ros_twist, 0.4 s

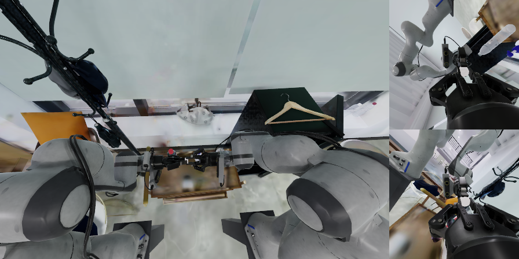R 338 37 1010, 0 100 0, 71 0 70, 30. L 337 54 1009, 0 -100 0, 71 0 -71, 30. Camera 98 48 1737, 51 -7 -86, -7 -100 4

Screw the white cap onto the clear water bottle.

right_twist: {linear: {x: 0.000, y: 0.001, z: 0.000}, angular: {x: 0.00, y: 0.00, z: 0.00}}
right_gripper: {position: 0.000}
left_twist: {linear: {x: 0.002, y: 0.001, z: 0.002}, angular: {x: 0.00, y: 0.00, z: -0.01}}
left_gripper: {position: 0.048}
